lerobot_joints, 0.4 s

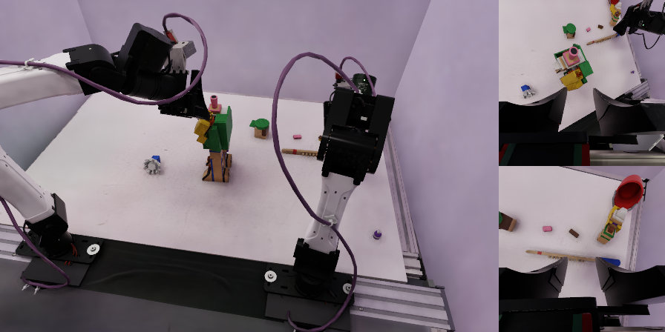R joints -11 98 64 -6 -13 -18, 452 -370 110, 77 8 -63, 17 -98 8, 60. L joints -56 81 82 -38 -16 -32, 254 -3 275, 67 -47 -57, -38 -88 28, 56. Camera -346 -219 727, 70 11 -71, 15 -99 0
{"right_j1.pos": -11.4, "right_j2.pos": 97.9, "right_j3.pos": 63.7, "right_j4.pos": -6.3, "right_j5.pos": -13.1, "right_j6.pos": -17.5, "right_grip.pos": 64, "left_j1.pos": -55.6, "left_j2.pos": 80.5, "left_j3.pos": 81.8, "left_j4.pos": -37.8, "left_j5.pos": -15.7, "left_j6.pos": -31.8, "left_grip.pos": 59}

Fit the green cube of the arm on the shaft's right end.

{"right_j1.pos": -12.1, "right_j2.pos": 104.2, "right_j3.pos": 55.5, "right_j4.pos": 21.8, "right_j5.pos": 0.7, "right_j6.pos": -3.1, "right_grip.pos": 65, "left_j1.pos": -61.8, "left_j2.pos": 89.2, "left_j3.pos": 88.9, "left_j4.pos": -36.4, "left_j5.pos": -37.5, "left_j6.pos": -25.3, "left_grip.pos": 60}
